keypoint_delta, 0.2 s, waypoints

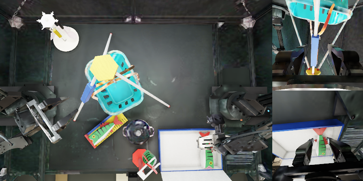R 341 835 -167, 0 99 -13, 100 0 3, 50. L -210 603 2, 77 32 56, -61 10 79, 44. Camera 888, 1 100 9, 100 -1 0

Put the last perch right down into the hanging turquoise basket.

R501514509511501510499499511 L500500500497501504503500497
